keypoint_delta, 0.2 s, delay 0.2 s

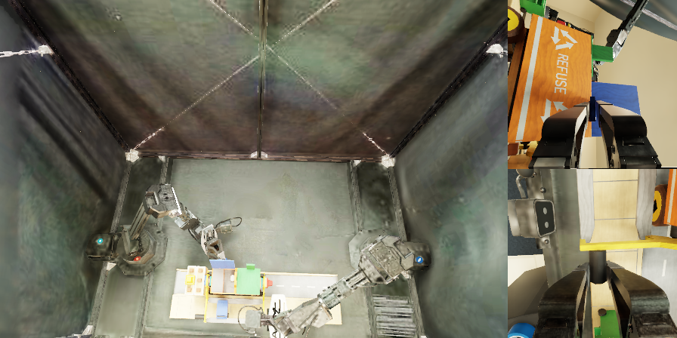R 56 1146 -16, -26 97 1, 3 -1 100, 16. L -109 1094 173, 63 -33 -70, 1 -90 44, 6. Camera 1240, 0 90 44, 100 0 0

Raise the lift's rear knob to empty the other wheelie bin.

R496500504495499513495500482 L500498500499503497499493502
